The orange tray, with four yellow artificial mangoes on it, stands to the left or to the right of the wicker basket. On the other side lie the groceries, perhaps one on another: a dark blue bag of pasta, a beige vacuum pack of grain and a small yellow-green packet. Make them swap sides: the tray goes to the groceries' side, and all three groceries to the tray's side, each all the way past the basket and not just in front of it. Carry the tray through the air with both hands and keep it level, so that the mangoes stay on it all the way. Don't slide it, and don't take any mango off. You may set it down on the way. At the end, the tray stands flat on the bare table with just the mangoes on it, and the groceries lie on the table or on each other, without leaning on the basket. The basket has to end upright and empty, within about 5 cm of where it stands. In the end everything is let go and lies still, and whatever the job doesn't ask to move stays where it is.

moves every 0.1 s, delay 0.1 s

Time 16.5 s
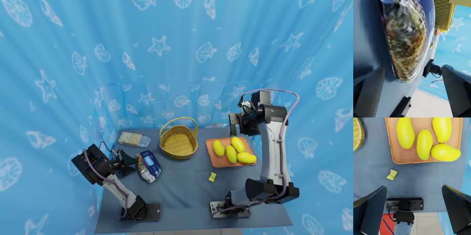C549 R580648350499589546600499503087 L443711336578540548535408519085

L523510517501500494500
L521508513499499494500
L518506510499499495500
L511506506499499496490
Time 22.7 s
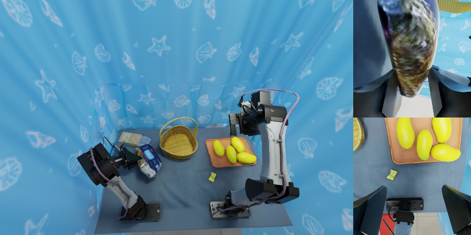C549 R580648350499589546600499503087 L450700340581530551526405516043

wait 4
L505494492498500500490
L509487485497501499490
L519477471496500498490
L529467458496500498490
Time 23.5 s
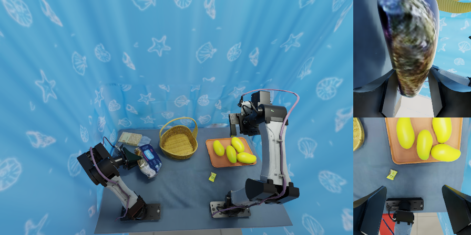C549 R580648350499589546600499503087 L451699340581530551525405517043

L543462453497500499490
L552462456499500499490
L556469470501501499490
L556474483501502497490
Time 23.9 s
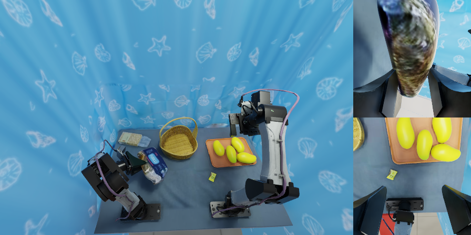C549 R580648350499589546600499503087 L461690328579532552528405516043

L549477495503503496490
L539481504505501496490
L531483509506500496490
L527484511507500497490
